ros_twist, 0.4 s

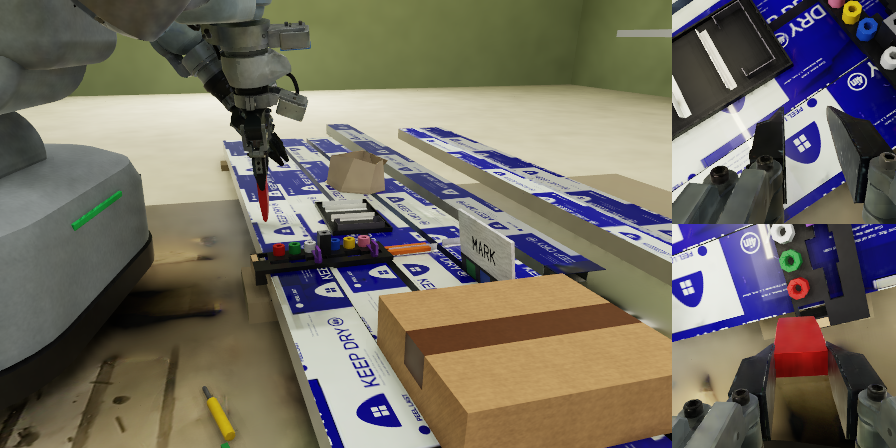R 265 95 228, 3 18 -98, 2 -98 -18, 27. L 282 244 230, 59 -8 -80, -29 -95 -12, 24. Camera 379 -722 448, 1 94 -34, 100 -1 0

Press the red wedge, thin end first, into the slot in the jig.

right_twist: {linear: {x: -0.026, y: 0.011, z: -0.092}, angular: {x: -0.40, y: -0.09, z: 0.50}}
right_gripper: {position: 0.000}
left_twist: {linear: {x: 0.002, y: 0.036, z: -0.029}, angular: {x: -0.02, y: 0.51, z: 0.46}}
left_gripper: {position: 0.016}
